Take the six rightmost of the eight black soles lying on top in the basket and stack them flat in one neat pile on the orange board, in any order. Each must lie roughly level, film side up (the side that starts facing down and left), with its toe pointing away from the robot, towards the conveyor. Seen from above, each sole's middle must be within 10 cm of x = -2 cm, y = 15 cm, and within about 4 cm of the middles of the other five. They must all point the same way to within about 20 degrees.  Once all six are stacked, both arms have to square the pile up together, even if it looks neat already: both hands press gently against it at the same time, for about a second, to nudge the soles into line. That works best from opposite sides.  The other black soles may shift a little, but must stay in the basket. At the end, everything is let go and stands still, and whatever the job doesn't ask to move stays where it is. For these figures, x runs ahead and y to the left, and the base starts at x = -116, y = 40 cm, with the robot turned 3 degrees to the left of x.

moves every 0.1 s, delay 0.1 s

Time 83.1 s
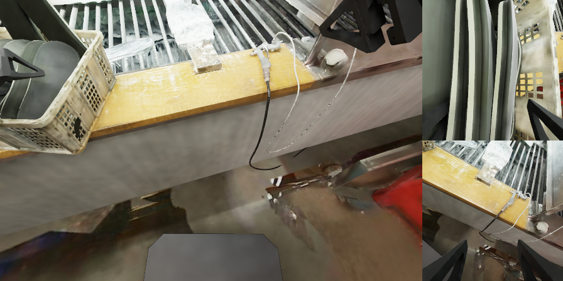C559 R547534318475566571574465558062e631526276 L389587344545570555585448497089e375552240

L509505500
L509505500
L509505500
L508505500
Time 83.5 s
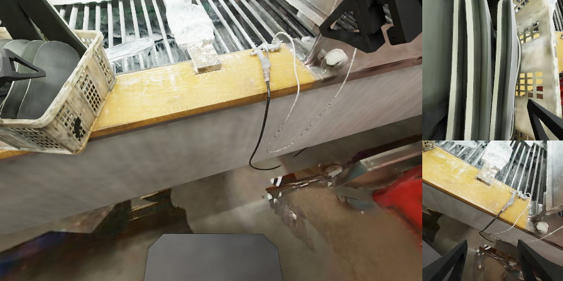C559 R547534318475566571574465558062e631526276 L390588344545570555585448497089e375553240

L505503501
L504502500
L503501500
L502501500
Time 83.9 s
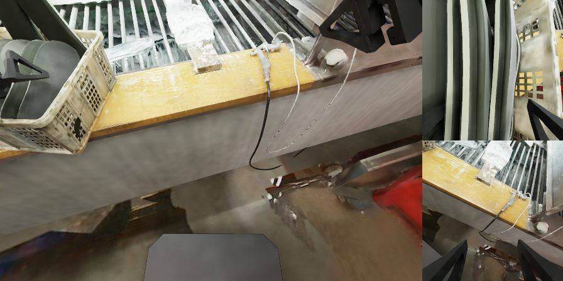C559 R547534318475566571574465558062e631526276 L391589344545570555585448496089e375553240

hold
hold
hold
L500501500500500500488
L500501500500500500488
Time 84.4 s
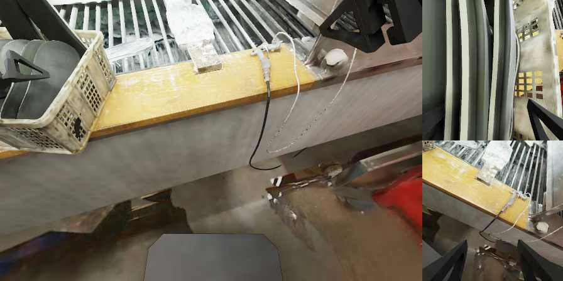C559 R547534318475566571574465558062e631526276 L391589344546570555585448496087e375553240

L498501500500500500472
L497502500500500500478
L496502500500500500468
L496502500500499500475
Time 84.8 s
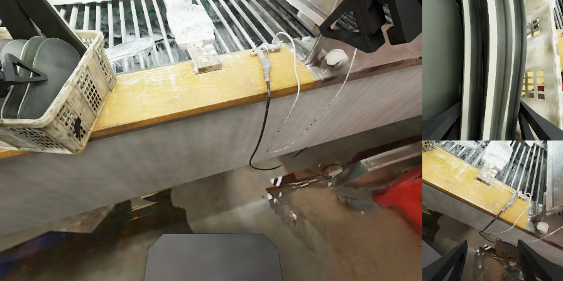C559 R547534318475566571574465558062e631526276 L391589344545570555585448495062e375553240

L496502500499499499469
L496503500499499499469
L496502501500499500469
L497501501
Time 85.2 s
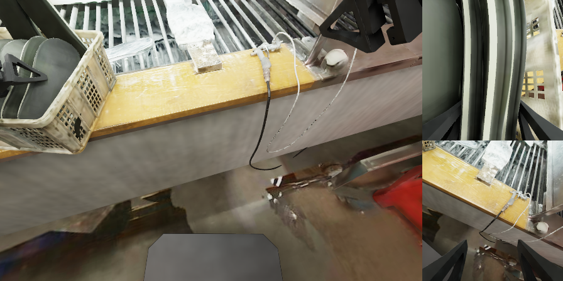C559 R547534318475566571574465558062e631526276 L391589345545570555585448495062e375553240

L495498501
L494495501
L491486502
L489478503
L488460504
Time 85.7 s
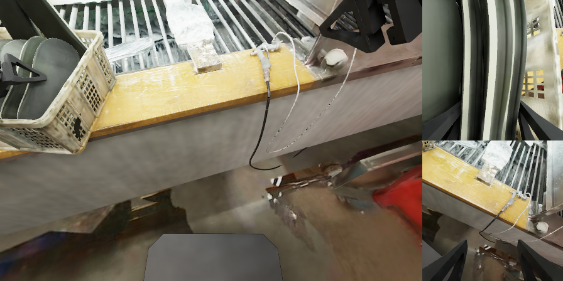C559 R547534318475566571574465558062e631526276 L391589344546571553585448496061e375553240

L490444505
L492429506505500501471
L493421507507500502474
L492432507507499502474
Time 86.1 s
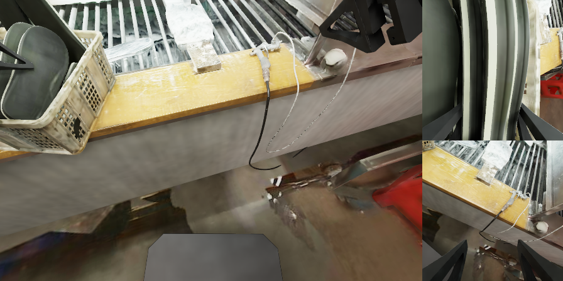C559 R547534318475566571574465558062e631526276 L390574345547573550584446498056e374548242

L492447504506499502474
L493467502505499501490e494482497
L493476501505499501490e495485496
L490480500504498502490
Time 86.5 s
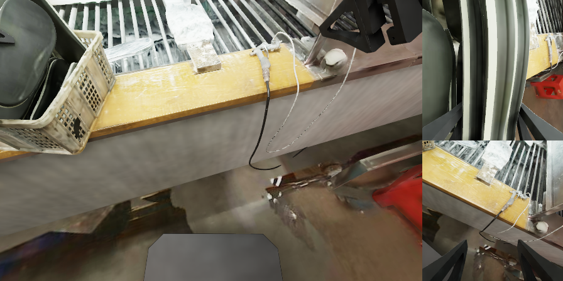C559 R547534318475566571574465558062e631526276 L390566345548572551584446497056e373544244

L490479501504498501490
L491480501504498502490
L491479502505498501490
L492481502505498501490
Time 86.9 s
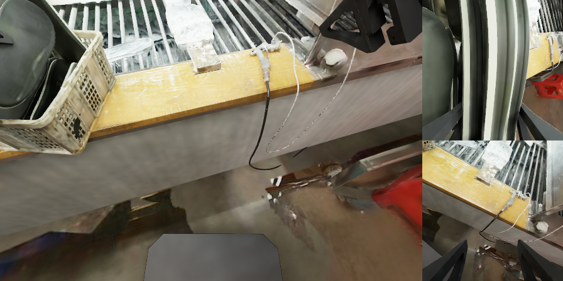C559 R547534318475566571574465558062e631526276 L389564345547572552585447497056e373543243

L495487501503499501490
L498494500
L500498500
hold
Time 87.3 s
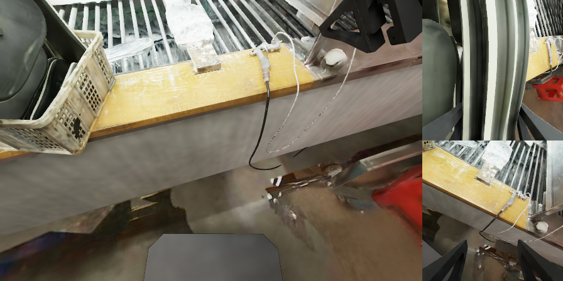C559 R547534318475566571574465558062e631526276 L388561346546570554585447496056e372542242

hold
L503495498503500503490
L506492496506501507490
L515485491511503516490
L522483487514504521490
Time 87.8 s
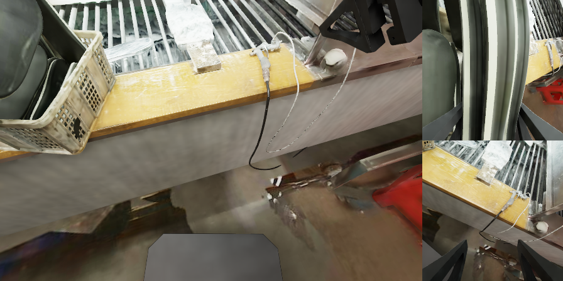C559 R547534318475566571574465558062e631526276 L389556346538569561590458492056e371539239

L533477483517507525490
L535473482520507528490
L538473481520508528490
L539475481519507528490
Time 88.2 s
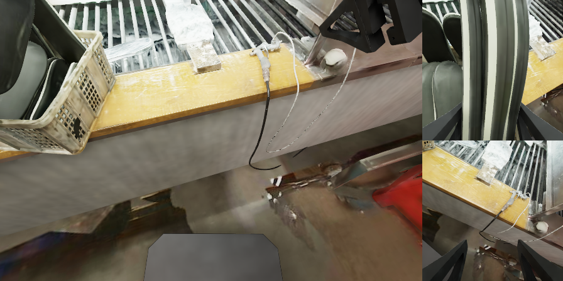C559 R547534318475566571574465558062e631526276 L399544340516560579598500480056e368533231

L543486487516504525490
L548497492514503522490
L560519502509500517490
L568536509506497513490
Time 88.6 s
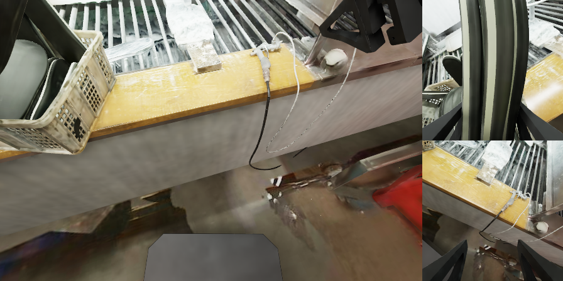C559 R546534318475566571574465558062e631526276 L410538338491542590590542490056e371536236

L577546515504497510490
L576550515502494510490
L568549521500493510490
L560552526496492510490
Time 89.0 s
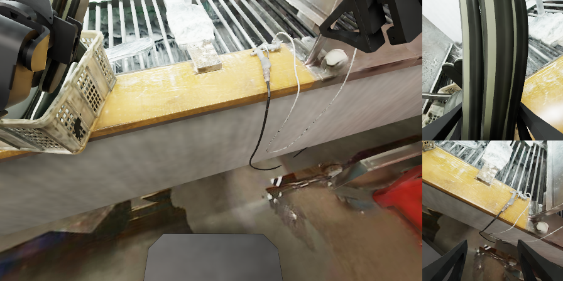C559 R547534318475566571574465558062e631526276 L438552344474531592581558503056e386558260

L542555532491488512490
L535555536487487512490
L527552539486485514490e567539528
L526552540485486514490e581552515
